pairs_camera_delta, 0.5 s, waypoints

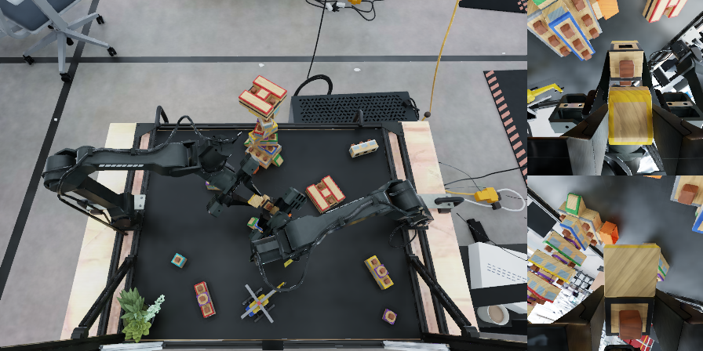R 13 83 904, -34 -46 82, -62 76 18, 31. L -26 63 851, 75 52 40, 62 -76 -18, 31. Camera 1010, 0 -41 -91

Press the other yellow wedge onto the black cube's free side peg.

R: position x=+0 y=+0 z=+0 grip=-31 | L: position x=+0 y=-3 z=+12 rotation rx=+0.0 ry=-0.2 rz=+0.0 grip=-31
